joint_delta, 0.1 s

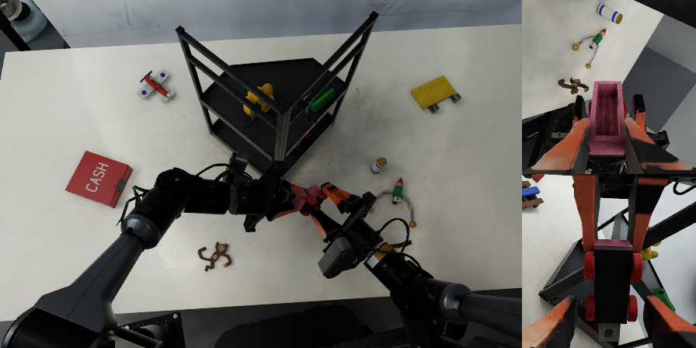R joints 54 85 -9 28 -60 -64, 238 -67 178, 80 57 -20, 47 -38 80, 58. L joints -28 91 -51 -75 56 -5, 241 -17 200, 3 -89 -45, 47 -39 79, 27. Camera 73 59 874, 31 -2 -95, -8 -100 -1

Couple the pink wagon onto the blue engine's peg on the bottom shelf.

R510488507513503494501 L500500500500500500493
